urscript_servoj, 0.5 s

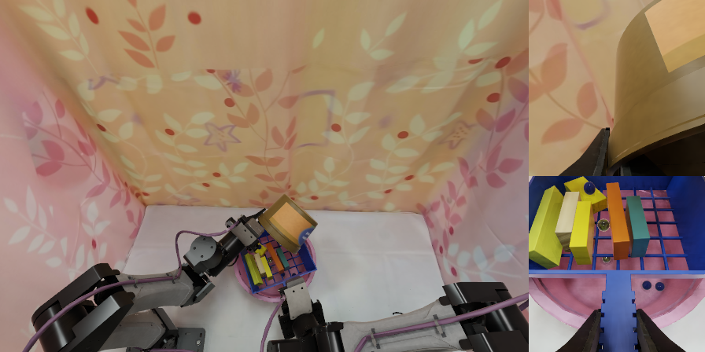R joints 97 88 45 -30 54 67, 100 -17 124, 78 27 -57, 34 -94 3, 20. L joints -43 77 16 67 0 23, 272 54 243, 73 -68 10, -60 -70 -38, 5. Camera -83 23 859, 62 4 -79, 2 -100 -3
servoj([1.6924, 1.5287, 0.7807, -0.5323, 0.9380, 1.1765]) # right
rq_move(198) # right
servoj([-0.7572, 1.3497, 0.2784, 1.1716, -0.0056, 0.3956]) # left
rq_move(239) # left

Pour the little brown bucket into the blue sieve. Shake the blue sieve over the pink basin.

rq_move(255) # right
servoj([-0.7031, 0.9875, 0.4058, 0.3380, -0.0715, 0.4197]) # left
rq_move(255) # left
